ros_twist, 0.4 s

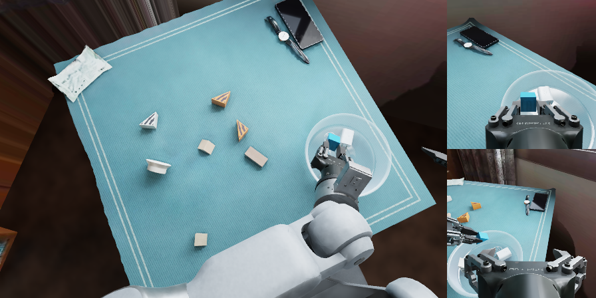R 299 -325 184, 78 24 -58, 27 -96 -4, 102. L 374 -156 86, 50 -55 -67, -74 -68 1, 28. Camera 328 161 764, 21 -10 -97, -41 -91 1

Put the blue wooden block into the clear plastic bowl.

right_twist: {linear: {x: 0.000, y: 0.000, z: 0.000}, angular: {x: 0.00, y: 0.00, z: 0.00}}
right_gripper: {position: 0.102}
left_twist: {linear: {x: -0.013, y: -0.146, z: -0.054}, angular: {x: -0.04, y: -0.04, z: -0.17}}
left_gripper: {position: 0.017}
